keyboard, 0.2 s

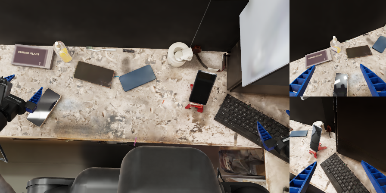R 425 908 98, -30 58 76, 93 1 36, 102. L -403 916 218, 32 57 76, 92 3 -40, 102. Camera 1164, 0 98 19, 100 0 0

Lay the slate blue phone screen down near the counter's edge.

L> d2 f1 w2
